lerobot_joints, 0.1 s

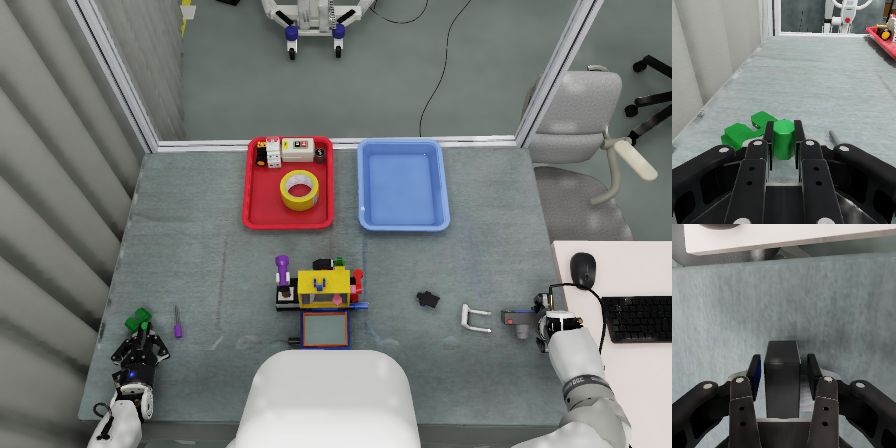R joints -35 -51 56 -54 -68 34 0, 425 -524 50, 45 -14 -88, -89 -3 -45, 45. L joints 5 40 -24 -70 -38 8 23, 389 444 57, 96 12 -25, 13 -99 0, 18. Camera -14 -23 1292, 49 0 -87, 1 -100 0
{"right_j1.pos": -35.2, "right_j2.pos": -50.8, "right_j3.pos": 55.6, "right_j4.pos": -53.9, "right_j5.pos": -68.1, "right_j6.pos": 34.1, "right_j7.pos": 0.2, "right_grip.pos": 51, "left_j1.pos": 5.1, "left_j2.pos": 40.3, "left_j3.pos": -24.1, "left_j4.pos": -70.0, "left_j5.pos": -37.8, "left_j6.pos": 8.2, "left_j7.pos": 22.7, "left_grip.pos": 21}

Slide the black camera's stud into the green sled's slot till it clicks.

{"right_j1.pos": -35.5, "right_j2.pos": -49.8, "right_j3.pos": 55.9, "right_j4.pos": -52.3, "right_j5.pos": -67.5, "right_j6.pos": 33.1, "right_j7.pos": 0.8, "right_grip.pos": 0, "left_j1.pos": 5.1, "left_j2.pos": 40.3, "left_j3.pos": -24.1, "left_j4.pos": -70.0, "left_j5.pos": -37.8, "left_j6.pos": 8.2, "left_j7.pos": 22.7, "left_grip.pos": 0}
